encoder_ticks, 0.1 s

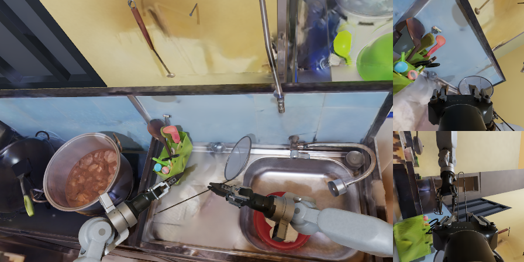R joints -32 50 -54 80 -43 16 55, 469 24 332, 44 82 37, -5 -39 92, 25. L joints 58 -42 -10 -91 -90 38 20, 544 124 317, 51 -82 -27, -36 -49 80, 56. Camera 148 -70 1158, 54 10 -84, -18 -95 -24
1689,2622,1432,2956,1555,2227,2677,25,2709,1575,1935,1011,1024,2485,2273,56

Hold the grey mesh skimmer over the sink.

1683,2612,1438,2949,1484,2222,2657,0,2609,1657,2079,1034,948,2522,2330,55
